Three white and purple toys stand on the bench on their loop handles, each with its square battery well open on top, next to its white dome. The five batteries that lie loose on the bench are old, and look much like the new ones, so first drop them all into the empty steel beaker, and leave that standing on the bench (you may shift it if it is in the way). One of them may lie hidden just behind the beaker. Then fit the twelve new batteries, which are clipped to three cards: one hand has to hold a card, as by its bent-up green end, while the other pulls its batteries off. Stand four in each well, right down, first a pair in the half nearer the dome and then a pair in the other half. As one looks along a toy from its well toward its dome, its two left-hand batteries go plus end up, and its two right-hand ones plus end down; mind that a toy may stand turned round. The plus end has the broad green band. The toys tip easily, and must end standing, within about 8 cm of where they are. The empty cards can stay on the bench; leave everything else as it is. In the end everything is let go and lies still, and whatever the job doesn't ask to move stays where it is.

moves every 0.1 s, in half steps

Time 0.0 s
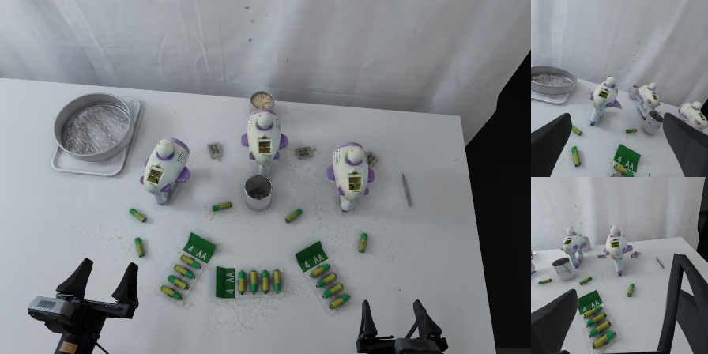C562 R565701287494523597599511503100 L432690301520506598592466483099

R500510512479500500460 L515516518478506510460
R500518523460502502460 L529530537458512522460
R501522538447504504460 L545536551444520533460
R503522548444504505467 L551534559443526539467
R501530558444504505480 L556538564445532544480
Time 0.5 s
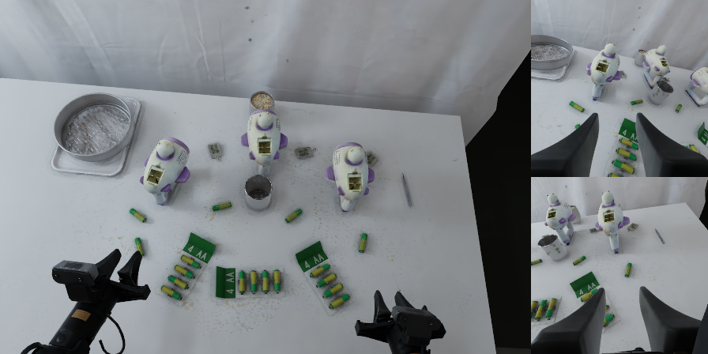C562 R565706293495552585599513498036 L438698309525542587596477484037

R503534564444506505494 L557540565448536546493
R503540575446508506500 L559542566453542547500
R503544583447508504500 L562544568454546545500
R503552596450510503500 L566546570459550543500
R503556603452512503500 L566546570462554543500
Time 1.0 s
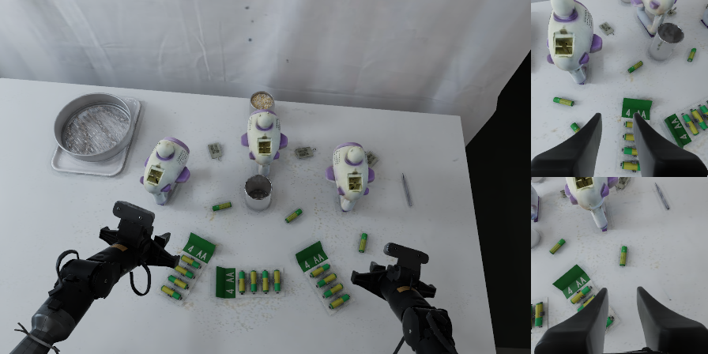C562 R566716310497581558598514485033 L450708323527578557591498459033

R503566608458514501500 L567548573466560540500
R503572608461514500500 L566548574468564539500
R503576592469512498500 L569554576470568536500
R503574575473510499500 L572556576472570532500
R503566548480506498500 L574564579476572530500
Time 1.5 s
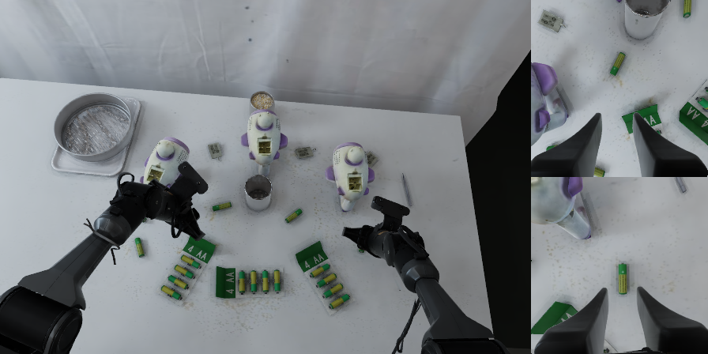C562 R567732330501593536596510473033 L464720341523594525564505423033

R500558528486504497500 L577570583478572527500
R499536513492500498500 L569574572484562521500
R498516508 L560574560486554517500
R500500509 L541566537490536510500
R500496509 L528558520492524507500
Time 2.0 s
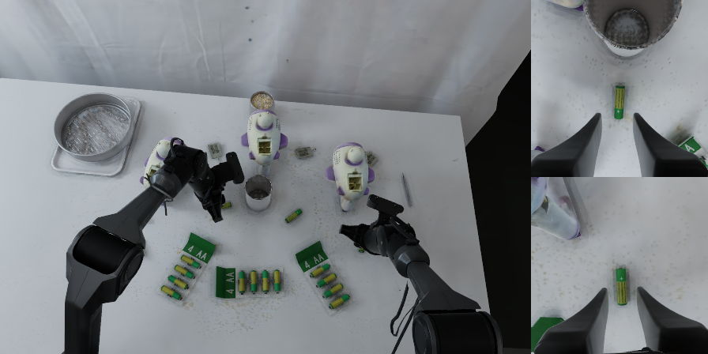C562 R568739331502595530595507471033 L475736355518598507532502405033

R500496509 L515534506495514504500
R498496508 L511512501497508501500
R499496506 L507498500
R500498504 L507494500
L505496499
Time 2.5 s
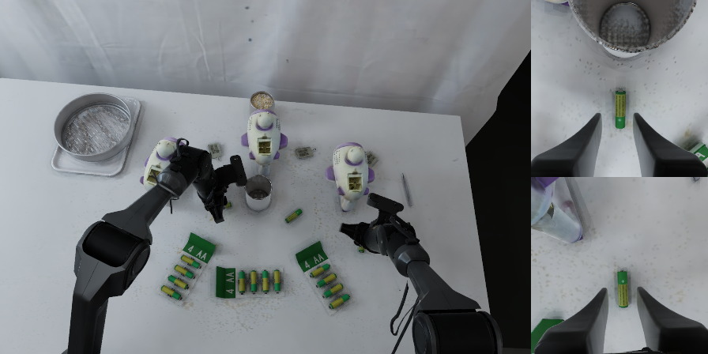C562 R568738332502595531596508471033 L476740355517598505528500404033

L505496499
L505496499
L505498499
L504500498
hold
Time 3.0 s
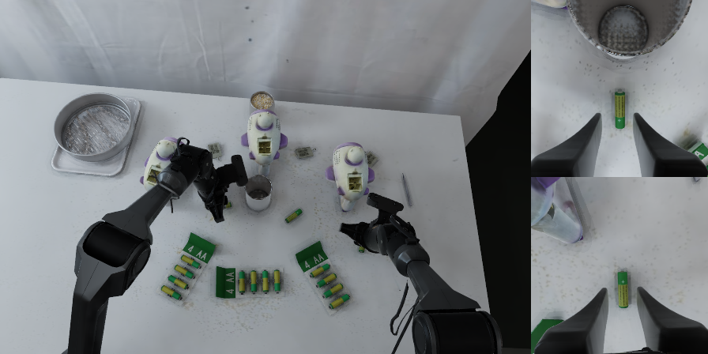C562 R567738332502595531596508472033 L477739355517598505527500404033

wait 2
R500516500 L503516499
R499530502 L504530498500498500500
R499538502 L505536499
R499542497 L505540499500496500500
R500538493 L504534500
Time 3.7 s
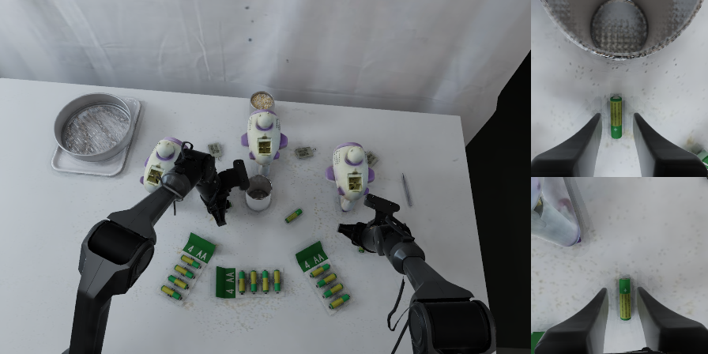C562 R567743334502594533596508473033 L477744354517599504527499404033

R500534491 L502530501
R501522489 L499520502
R501514489 L499512502
R501508489 L499506502
R501508489 L499504502
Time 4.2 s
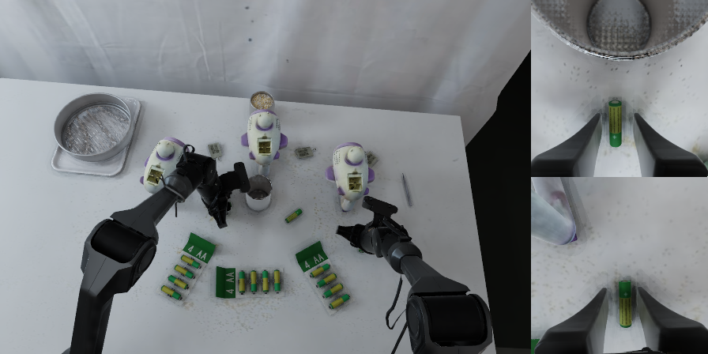C562 R567746334502594533596508473033 L478747354517599504527499404033

R501508489 L499504502
R501508489 L500504500
R501506489
R501504494
hold
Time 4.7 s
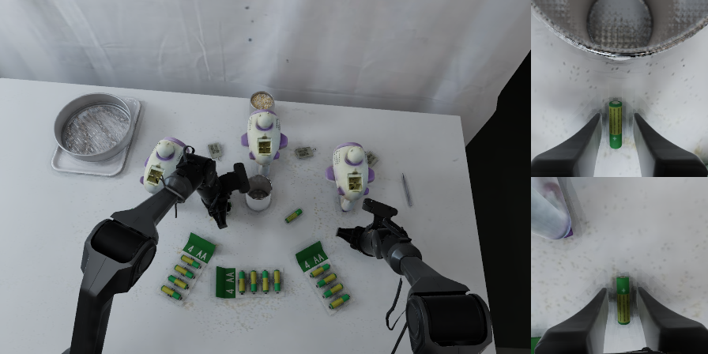C562 R567747333502595532596507472033 L478747354517598504528499404033

hold
hold
L500500500500500500468
L500500500500500500468
L500498500500500500483
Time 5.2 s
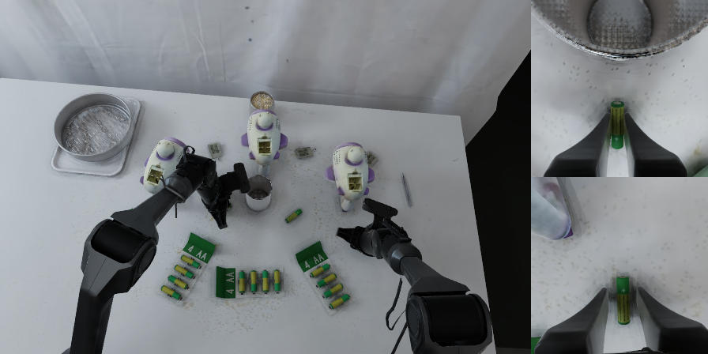C562 R567747333502595532596507472033 L478747354517598504528499404013

L500500500500500500488
L500500500500500500488
L500500500500500500488
L496474495503498499490
L492448491503494499490
L494428483520482493490
L496416475536470486490
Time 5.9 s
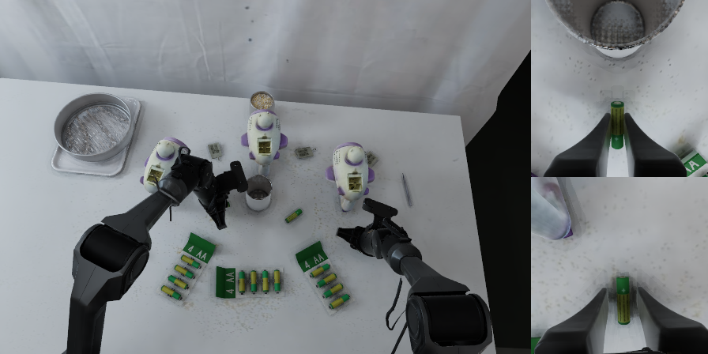C562 R567747333502595532596507472033 L477740351518598510534503406013

L511420485551464476490
L524422502557464468490
L536426518558466459490
L541428526556468454490
L545430530553472447490
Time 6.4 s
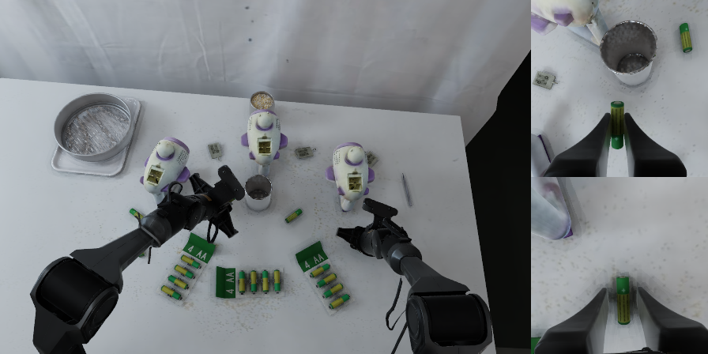C562 R567747333502595532596507472033 L483728351532581549560523423013

L547432531551474444490
L551432536546478439490
L555432536542480434490
L563438538539488432490
L566452538533494434490
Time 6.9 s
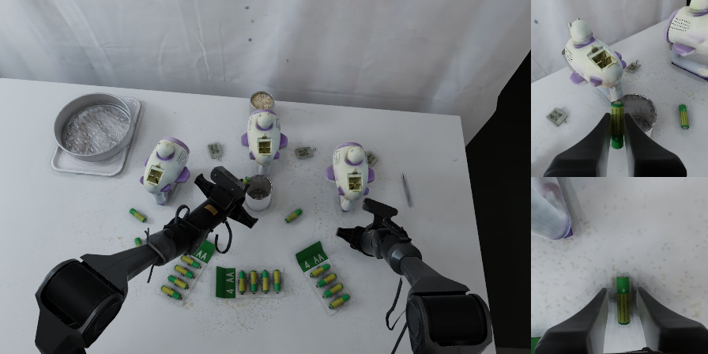C562 R567747333502595532596507472033 L493717358549545575579513440013

L556480532524498447490
L546504524516502461490
L531522515510502478490
L519530511507502488490
L512514507508502493490
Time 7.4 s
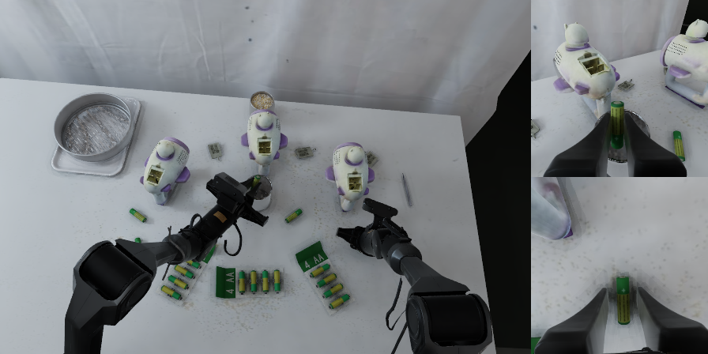C562 R567747333502595532596507472033 L499723361555530578582500442013

L509498508507502495490
L508486507506502497490
L509484505506502497490
L509484505506502497490
L509484505505502499490
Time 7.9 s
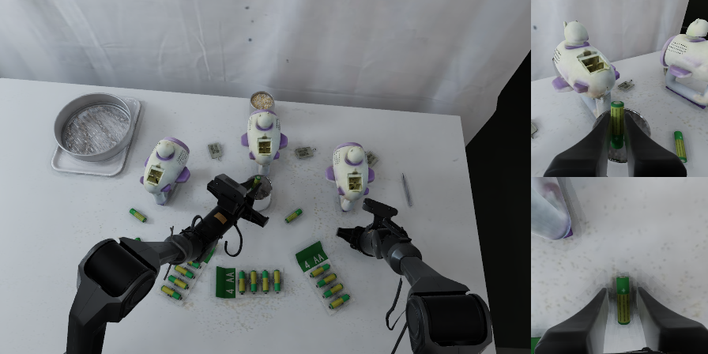C562 R567747333502595532596507472033 L500723361556528578582500442013

L507488504
L505492503
L503496502
hold
hold
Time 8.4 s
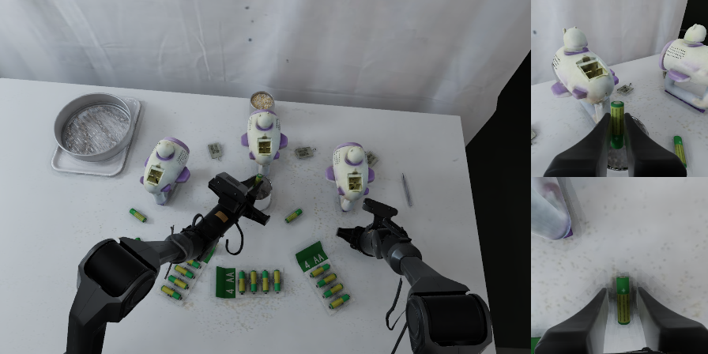C562 R567747333502595532596507472033 L501722362556526578581500442013

hold
hold
R500500500500500500467 L500500500500500500520
R500500500500500500467 L500500500500500500520
R500500500500500500483 L500500500500500500515
R500500500500500500488
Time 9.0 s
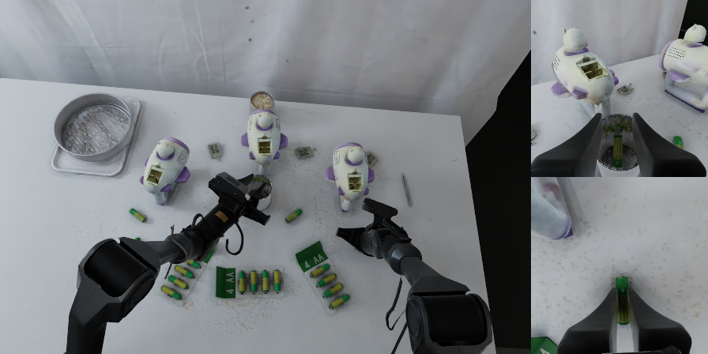C562 R567747333502595532596507472013 L501722362556526578581500442032

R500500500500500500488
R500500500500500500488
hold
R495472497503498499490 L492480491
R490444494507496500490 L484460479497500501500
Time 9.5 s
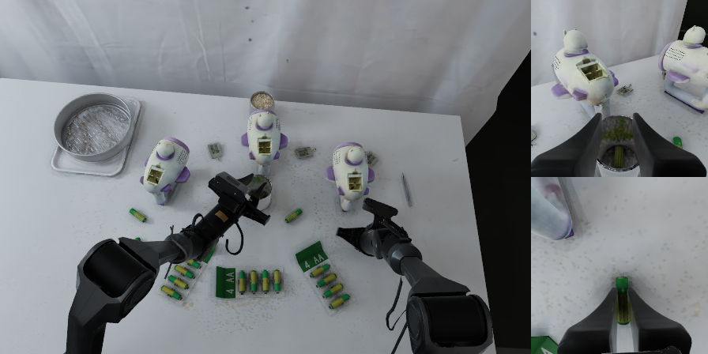C562 R567745333502595533596508473013 L501720361557526578581500441032

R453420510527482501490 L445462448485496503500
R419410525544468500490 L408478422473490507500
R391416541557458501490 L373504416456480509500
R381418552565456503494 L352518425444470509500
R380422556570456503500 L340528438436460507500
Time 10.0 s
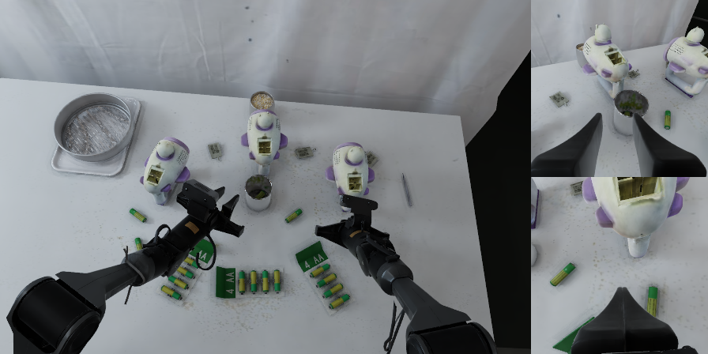C562 R549730339490579560599513499000 L481713348548543577587492451032

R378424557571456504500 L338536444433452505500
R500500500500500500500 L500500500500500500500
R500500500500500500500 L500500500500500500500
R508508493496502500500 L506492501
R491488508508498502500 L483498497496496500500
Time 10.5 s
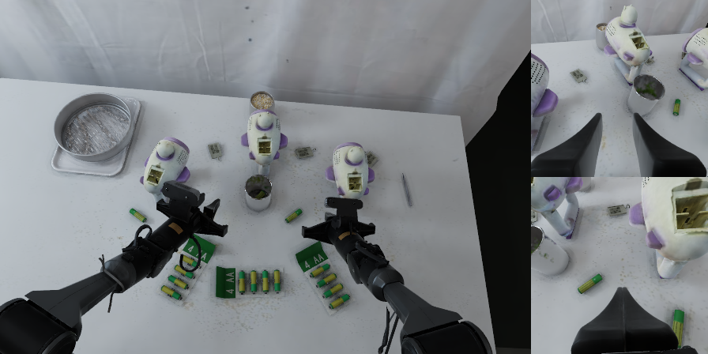C562 R542727342483571569599513511000 L473714345541552575590488459032

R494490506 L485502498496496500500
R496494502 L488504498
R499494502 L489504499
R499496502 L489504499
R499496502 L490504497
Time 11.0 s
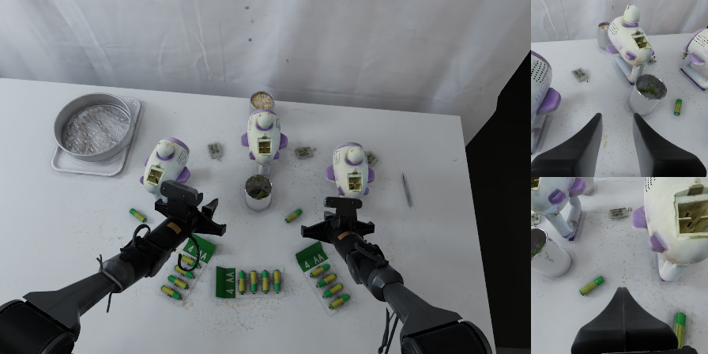C562 R541726342483570569598513512000 L472713345541553575591488459032

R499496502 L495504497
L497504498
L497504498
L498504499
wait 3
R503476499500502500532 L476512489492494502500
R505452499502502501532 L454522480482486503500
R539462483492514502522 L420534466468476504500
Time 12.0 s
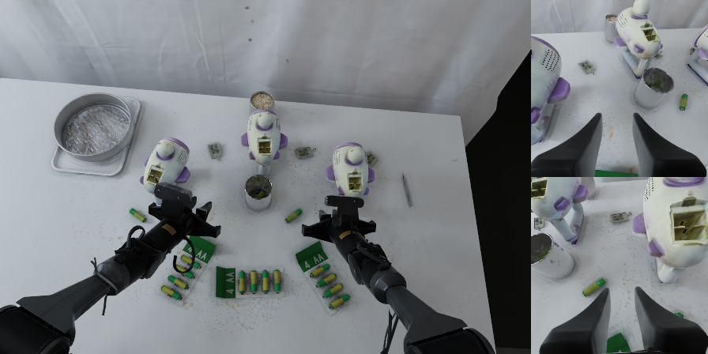C562 R542722342483569570598513511030 L467716343536558573593487465032

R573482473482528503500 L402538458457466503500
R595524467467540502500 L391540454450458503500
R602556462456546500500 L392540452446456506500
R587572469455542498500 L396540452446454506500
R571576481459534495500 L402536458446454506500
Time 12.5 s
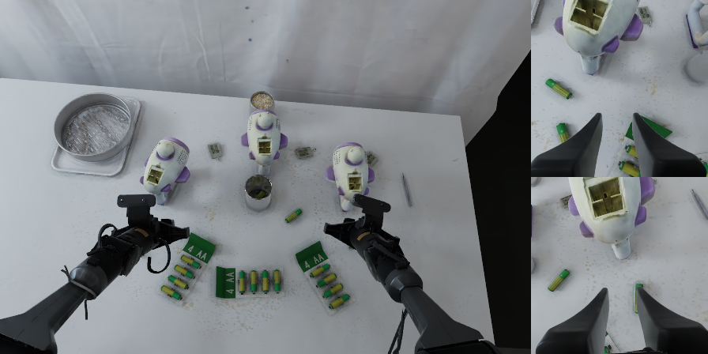C562 R558728336498583556598514484032 L445724333513583554599484501032

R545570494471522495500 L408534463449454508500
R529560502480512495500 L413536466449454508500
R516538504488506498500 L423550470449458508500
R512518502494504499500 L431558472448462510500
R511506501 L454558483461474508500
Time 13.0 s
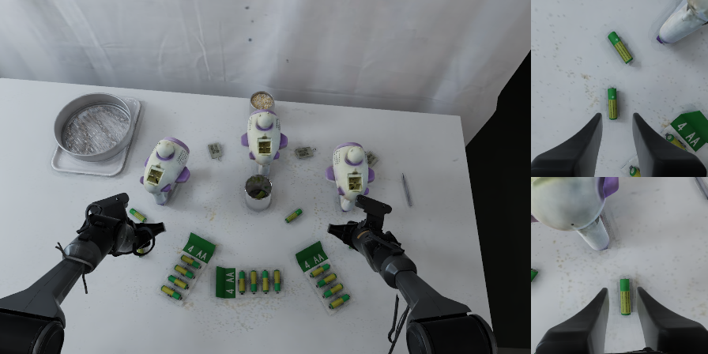C562 R561737335503588547597510476032 L428734325495597523594496535032

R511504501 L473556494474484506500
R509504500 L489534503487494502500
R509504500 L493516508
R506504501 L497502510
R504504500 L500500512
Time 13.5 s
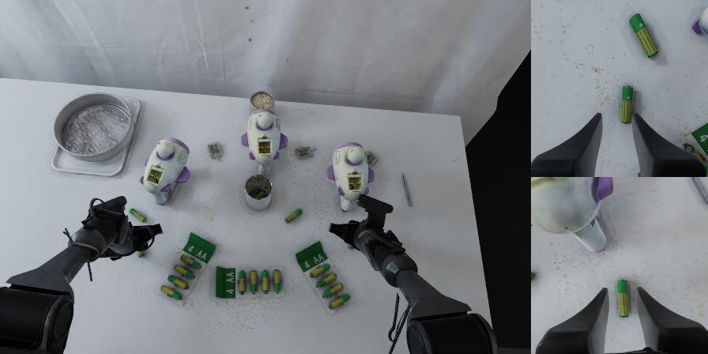C562 R562737336503588547596510475032 L426739324493599514592501540032

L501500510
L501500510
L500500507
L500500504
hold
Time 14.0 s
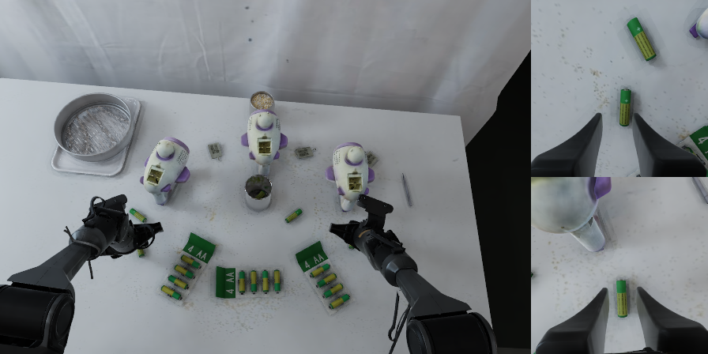C562 R562737336504589546596509475032 L426739325493599514592501540032

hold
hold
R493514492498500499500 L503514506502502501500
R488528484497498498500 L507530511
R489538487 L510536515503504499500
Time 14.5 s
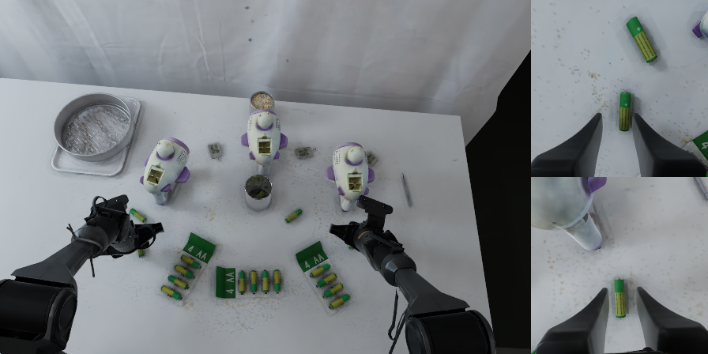C562 R563739335505589545596508474032 L426742326493599514592501539032

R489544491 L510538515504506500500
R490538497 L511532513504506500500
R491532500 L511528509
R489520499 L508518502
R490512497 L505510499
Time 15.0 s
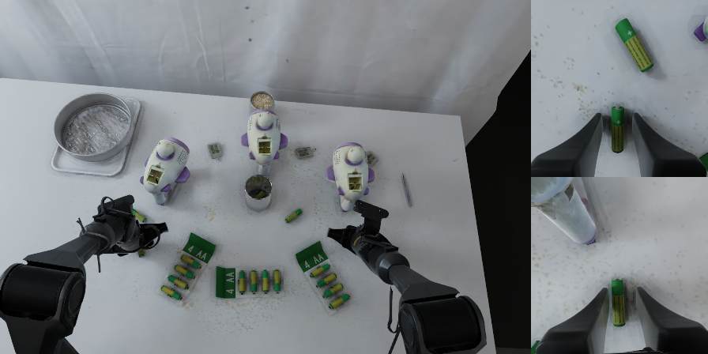C562 R563745335505589545596507474032 L427747329493598516593500537032

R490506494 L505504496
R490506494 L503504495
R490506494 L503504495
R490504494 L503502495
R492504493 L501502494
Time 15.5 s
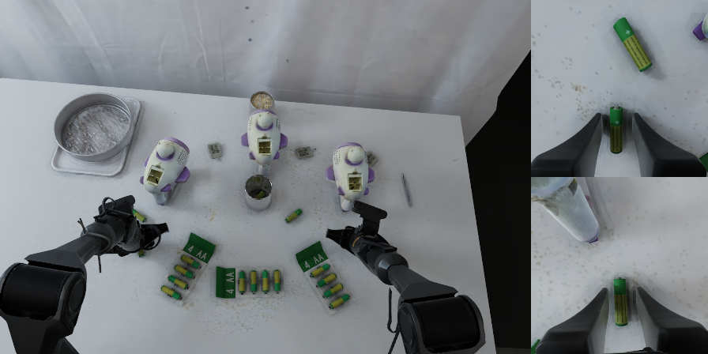C562 R562746335505589545597507475032 L427747328493598516593500536032

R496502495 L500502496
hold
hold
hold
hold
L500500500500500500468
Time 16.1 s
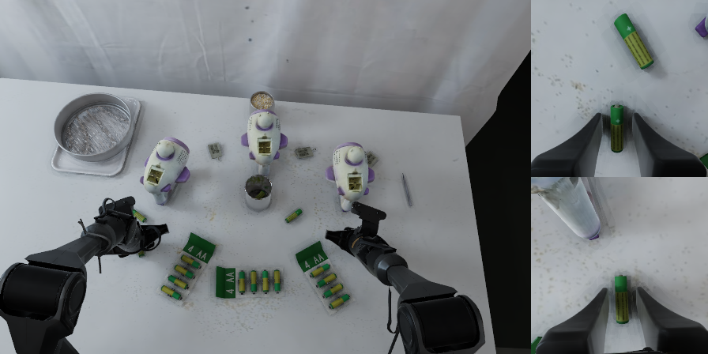C562 R561746335504589545597508476032 L427748328493598516593501537025

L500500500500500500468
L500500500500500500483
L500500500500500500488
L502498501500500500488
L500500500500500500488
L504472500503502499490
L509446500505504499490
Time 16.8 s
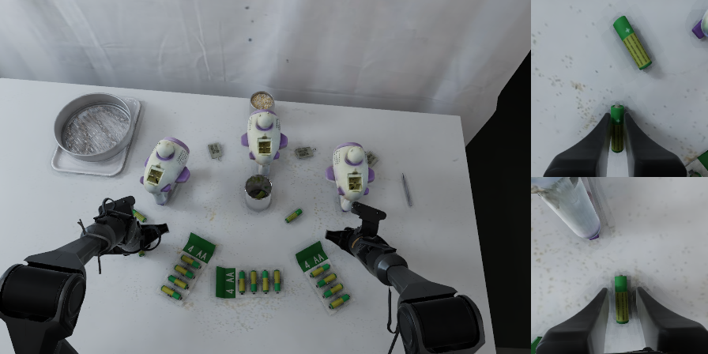C562 R561746335504589545597508476032 L427746328493598518593500536013

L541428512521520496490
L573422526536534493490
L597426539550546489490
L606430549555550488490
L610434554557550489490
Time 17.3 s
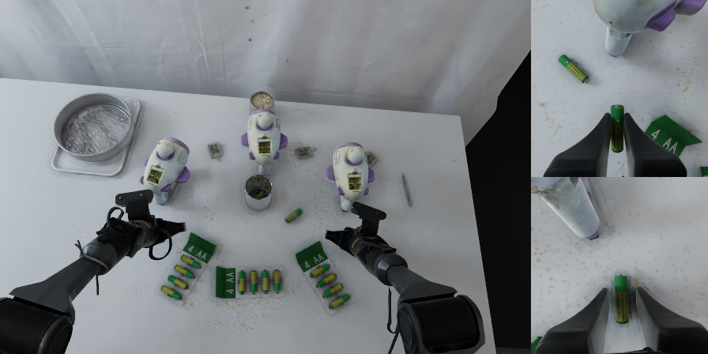C562 R561746335504589545597508476032 L443732334507590543599488509013

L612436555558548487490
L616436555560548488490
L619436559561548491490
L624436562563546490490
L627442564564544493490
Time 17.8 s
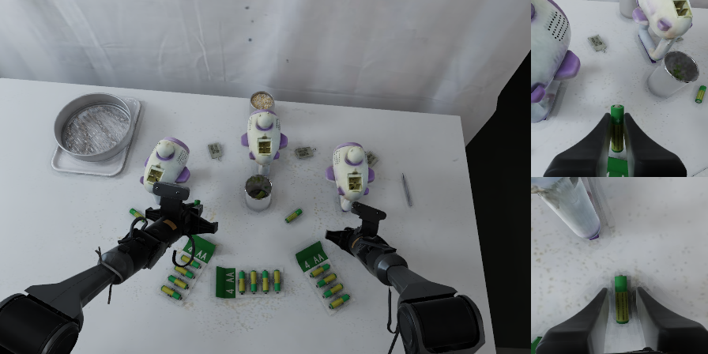C562 R561746335504589545597508476032 L467722345533566568594485469013

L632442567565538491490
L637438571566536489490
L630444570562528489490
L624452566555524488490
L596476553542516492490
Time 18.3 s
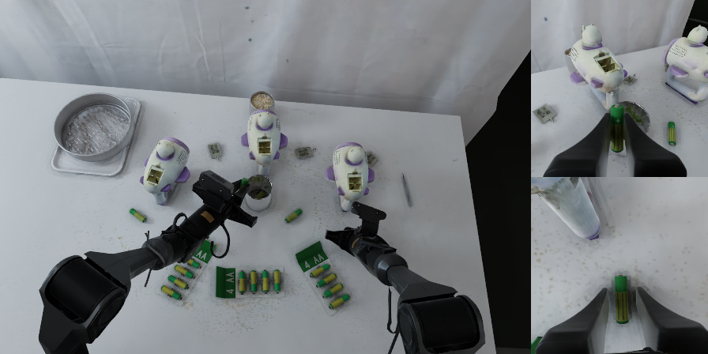C562 R561746335504589545597508476032 L494717357554535576582497443013

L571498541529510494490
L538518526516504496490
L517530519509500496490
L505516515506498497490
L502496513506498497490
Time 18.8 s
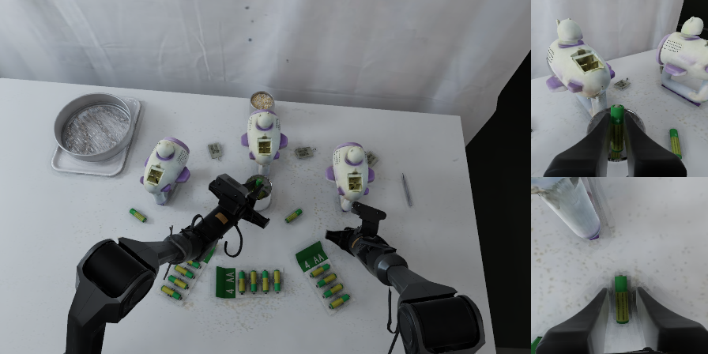C562 R561746335504589545597508476032 L501724360557530576580500440013

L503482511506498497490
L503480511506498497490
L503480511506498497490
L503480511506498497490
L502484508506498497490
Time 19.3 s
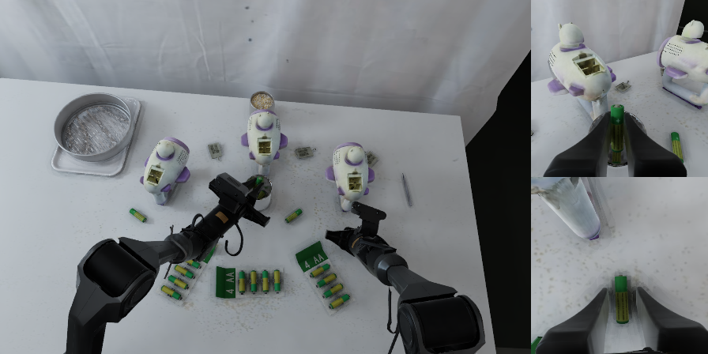C562 R561746335504589545597508476032 L501722361557528577580500440013

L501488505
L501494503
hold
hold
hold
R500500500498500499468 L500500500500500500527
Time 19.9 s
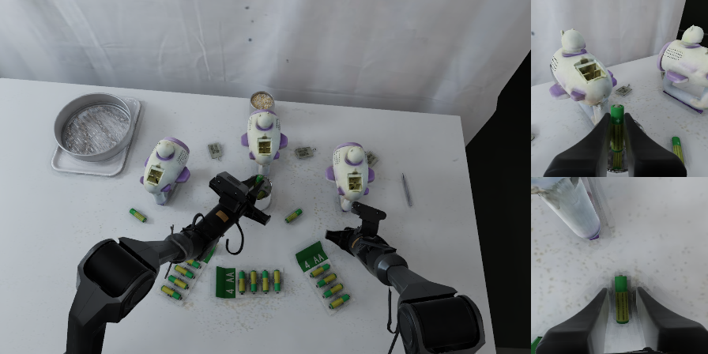C562 R561746335504589545597508476024 L501721362557526578581500441016

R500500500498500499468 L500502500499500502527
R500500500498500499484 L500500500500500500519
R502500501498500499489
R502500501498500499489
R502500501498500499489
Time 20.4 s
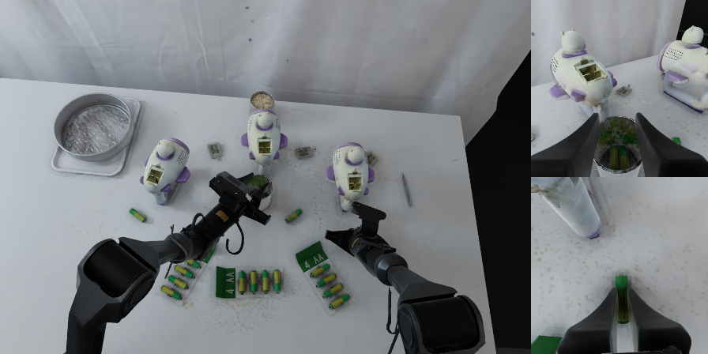C562 R561746334504590544597508475012 L501721362557526578581500441038

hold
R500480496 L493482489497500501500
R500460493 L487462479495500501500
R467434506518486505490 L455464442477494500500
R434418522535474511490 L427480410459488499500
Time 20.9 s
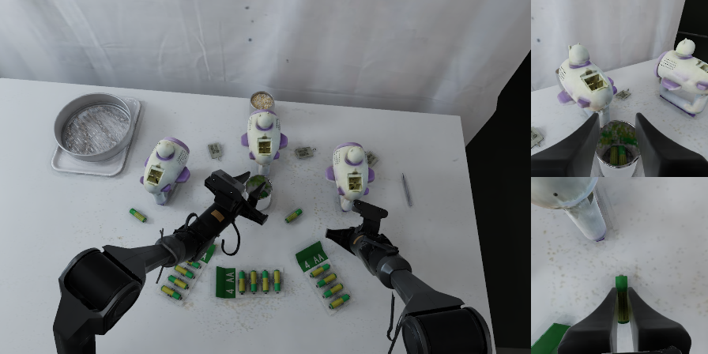C562 R559739334502588547597509478012 L498714357556528578581498442038

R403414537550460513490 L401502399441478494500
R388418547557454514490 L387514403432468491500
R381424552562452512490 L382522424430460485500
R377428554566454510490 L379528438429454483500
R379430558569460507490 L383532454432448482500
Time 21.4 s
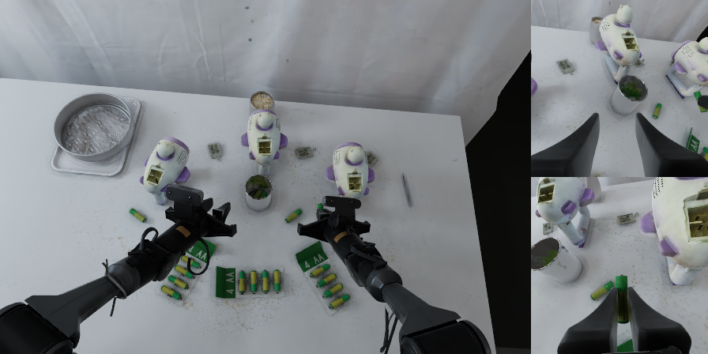C562 R536724344475563574597520516012 L477712341542555572590469470038

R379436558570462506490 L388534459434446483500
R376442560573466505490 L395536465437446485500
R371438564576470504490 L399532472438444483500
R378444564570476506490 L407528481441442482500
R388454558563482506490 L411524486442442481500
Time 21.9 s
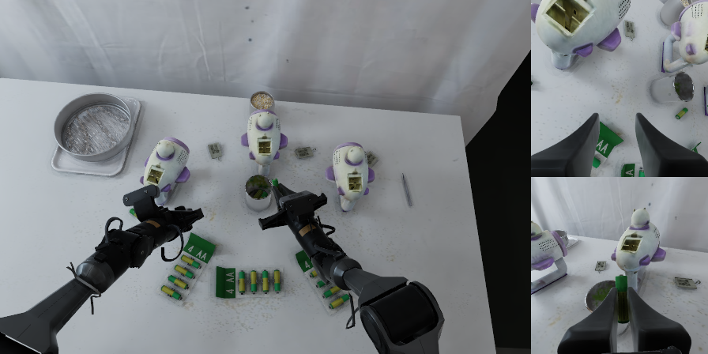C562 R509716356455525585589507545012 L456717336524578557588457522038

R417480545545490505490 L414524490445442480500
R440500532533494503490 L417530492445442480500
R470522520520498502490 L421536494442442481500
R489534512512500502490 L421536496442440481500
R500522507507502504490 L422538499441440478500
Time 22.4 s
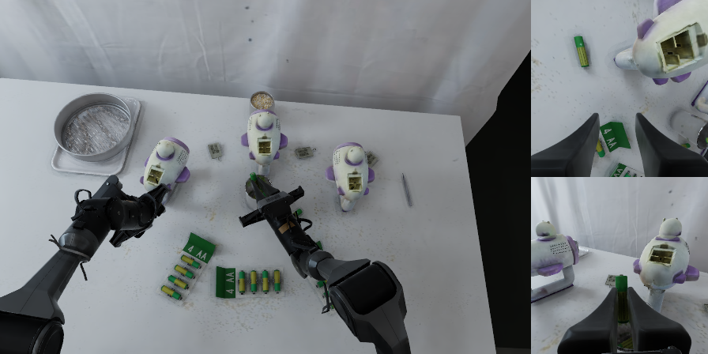C562 R499721361450513586587500550012 L440721338516592535563463568038

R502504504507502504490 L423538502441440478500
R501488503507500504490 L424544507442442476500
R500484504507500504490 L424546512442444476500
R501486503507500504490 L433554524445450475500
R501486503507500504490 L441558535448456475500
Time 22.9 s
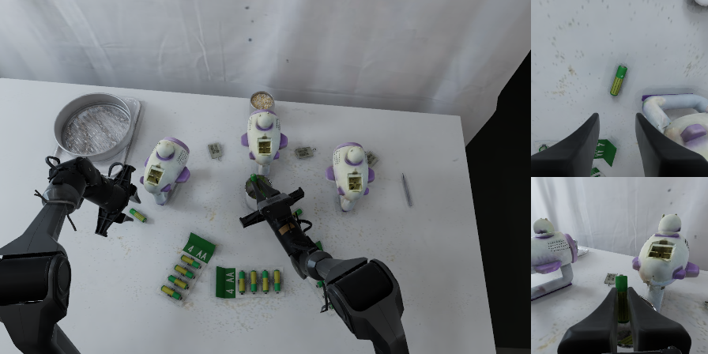C562 R499721361451511586587500550012 L424730345522597508526486596038

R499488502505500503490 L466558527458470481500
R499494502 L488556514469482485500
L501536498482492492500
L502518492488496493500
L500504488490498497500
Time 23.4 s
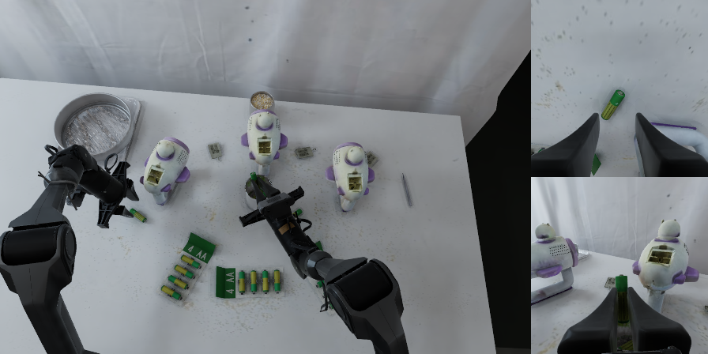C562 R499720361450509586587500550012 L422739350528596498516497599038

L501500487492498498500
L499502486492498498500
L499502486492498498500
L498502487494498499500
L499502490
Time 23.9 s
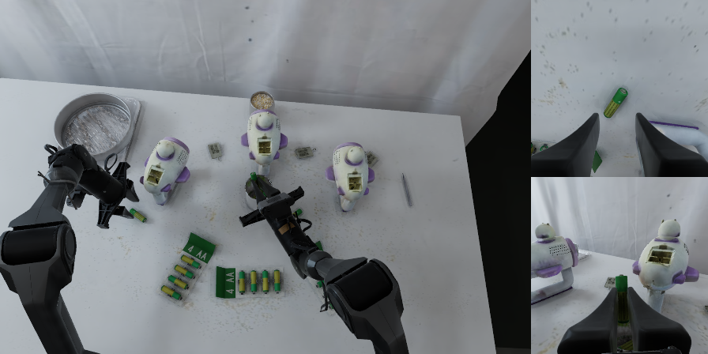C562 R499720361450509586587500550012 L422739349529596496515499599038

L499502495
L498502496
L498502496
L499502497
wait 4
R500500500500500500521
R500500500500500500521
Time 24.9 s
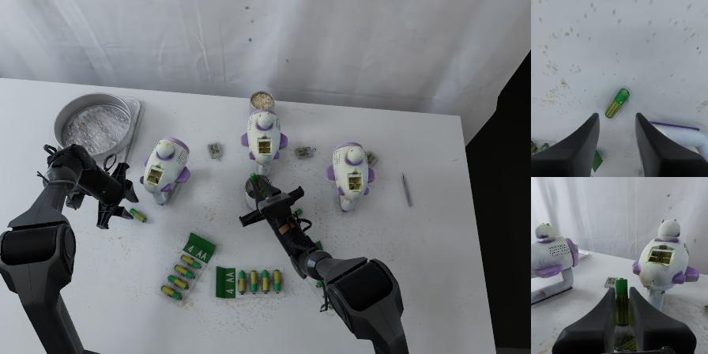C562 R499720361450509586587500550024 L422739348529595496514500599038

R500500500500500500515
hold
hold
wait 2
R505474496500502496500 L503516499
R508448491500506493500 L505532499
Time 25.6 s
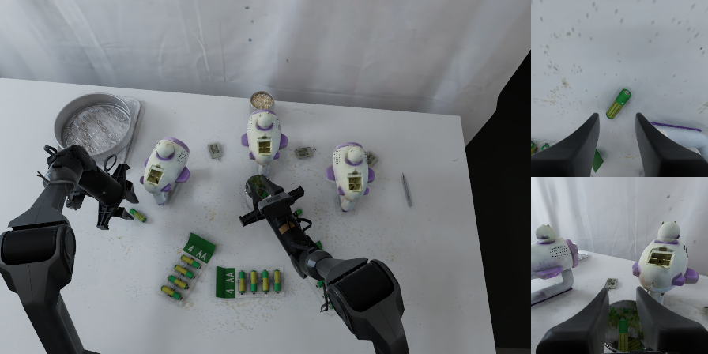C562 R499718362451509587587499549032 L422740347530595494514501599038

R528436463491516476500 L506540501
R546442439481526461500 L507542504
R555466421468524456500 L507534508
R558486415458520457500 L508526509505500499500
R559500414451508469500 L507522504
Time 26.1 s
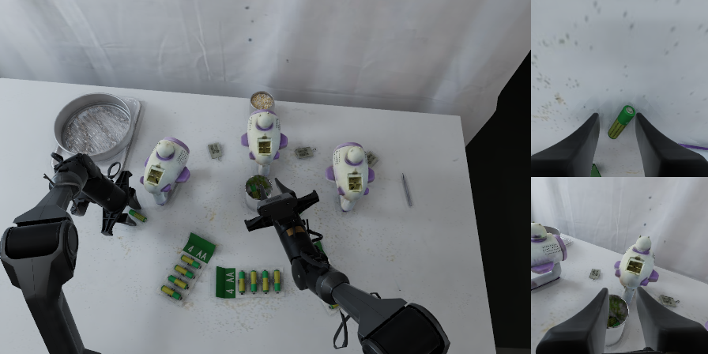C562 R508705350469530590591484537032 L422747347529596494513502599038

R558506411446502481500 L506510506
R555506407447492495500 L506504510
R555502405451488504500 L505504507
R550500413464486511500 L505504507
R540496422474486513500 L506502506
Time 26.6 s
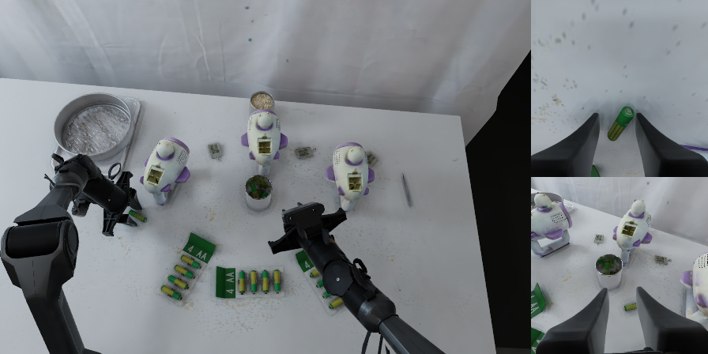C562 R519701334466555577590495544032 L422747347530595495513501599038

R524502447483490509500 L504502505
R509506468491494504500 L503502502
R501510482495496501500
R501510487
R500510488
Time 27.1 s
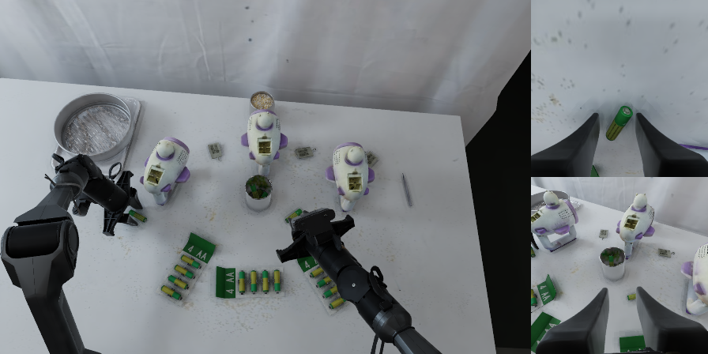C562 R521701330463557574589499546032 L423747347530595495513501599038

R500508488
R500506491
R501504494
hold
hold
